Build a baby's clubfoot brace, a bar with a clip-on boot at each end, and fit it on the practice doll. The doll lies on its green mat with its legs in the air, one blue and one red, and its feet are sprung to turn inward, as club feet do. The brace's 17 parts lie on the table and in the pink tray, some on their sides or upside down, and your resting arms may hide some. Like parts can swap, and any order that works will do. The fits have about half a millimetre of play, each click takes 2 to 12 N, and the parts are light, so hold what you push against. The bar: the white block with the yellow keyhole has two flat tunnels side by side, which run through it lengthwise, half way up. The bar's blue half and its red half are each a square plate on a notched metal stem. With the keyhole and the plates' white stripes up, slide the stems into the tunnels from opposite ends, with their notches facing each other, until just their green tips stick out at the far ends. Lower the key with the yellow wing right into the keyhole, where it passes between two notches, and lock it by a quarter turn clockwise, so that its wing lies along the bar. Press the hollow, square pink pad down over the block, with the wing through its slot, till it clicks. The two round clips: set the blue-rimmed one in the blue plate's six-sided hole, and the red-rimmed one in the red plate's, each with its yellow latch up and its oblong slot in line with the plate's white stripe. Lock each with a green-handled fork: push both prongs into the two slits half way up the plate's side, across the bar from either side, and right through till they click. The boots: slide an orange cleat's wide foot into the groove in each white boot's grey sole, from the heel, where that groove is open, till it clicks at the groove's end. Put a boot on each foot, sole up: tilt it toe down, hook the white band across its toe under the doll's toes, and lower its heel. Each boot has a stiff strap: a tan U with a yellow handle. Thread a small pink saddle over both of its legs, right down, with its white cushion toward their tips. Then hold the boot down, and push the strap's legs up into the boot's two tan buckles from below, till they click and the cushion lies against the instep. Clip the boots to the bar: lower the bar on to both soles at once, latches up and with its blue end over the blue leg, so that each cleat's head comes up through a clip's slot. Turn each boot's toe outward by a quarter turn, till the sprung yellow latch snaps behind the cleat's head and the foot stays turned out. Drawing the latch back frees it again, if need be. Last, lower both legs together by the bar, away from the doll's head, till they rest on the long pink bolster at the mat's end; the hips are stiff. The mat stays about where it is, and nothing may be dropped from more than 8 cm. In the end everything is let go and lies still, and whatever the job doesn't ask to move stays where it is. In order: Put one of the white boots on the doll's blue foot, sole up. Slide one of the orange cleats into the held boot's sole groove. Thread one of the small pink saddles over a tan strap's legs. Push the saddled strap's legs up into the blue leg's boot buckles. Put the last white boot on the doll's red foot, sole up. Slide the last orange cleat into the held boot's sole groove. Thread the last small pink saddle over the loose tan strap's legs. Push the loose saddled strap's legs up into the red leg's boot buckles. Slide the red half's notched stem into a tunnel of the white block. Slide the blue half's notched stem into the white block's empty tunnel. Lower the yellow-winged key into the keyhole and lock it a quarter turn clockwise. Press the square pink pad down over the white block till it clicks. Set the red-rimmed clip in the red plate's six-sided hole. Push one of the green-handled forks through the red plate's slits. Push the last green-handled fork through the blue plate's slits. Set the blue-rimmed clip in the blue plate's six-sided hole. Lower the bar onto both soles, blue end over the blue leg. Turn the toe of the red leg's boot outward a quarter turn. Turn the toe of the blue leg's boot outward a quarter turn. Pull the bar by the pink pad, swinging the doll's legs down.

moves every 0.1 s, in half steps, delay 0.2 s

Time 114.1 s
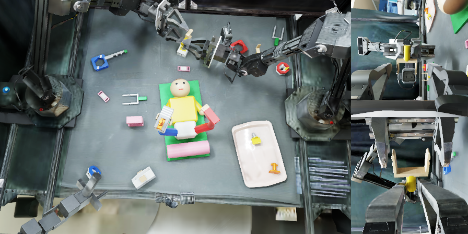C574 R507691371408497539496600499011 L512693377583503444495600499065

R556474511500508500490 L504474489509518514500
R576466515500510500490 L514476482509518514500
R559482514500510500490 L513478484508512507500
R561486513499510497490 L511480483507510509500
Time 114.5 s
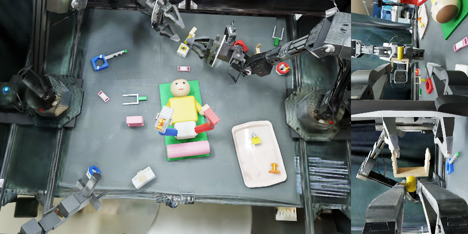C574 R512687371409496540495600499011 L509693378576513436484599500065

R571486506499510497490 L511484483506510513500
R584482509499512497490 L512486481506512517500
R563492509497510497490 L510482485506508511500
R563496503497510497490 L508488486506508511500
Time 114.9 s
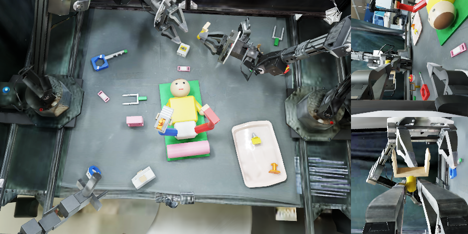C574 R522682373411494545494600500011 L510694374569521431474596504065

R573498501498510495490 L508492486507508516500
R584496500497512497490 L508492484507508520500
R589500498497514497490 L509498482508508523500
R589504492497514497490 L510500480508506523500
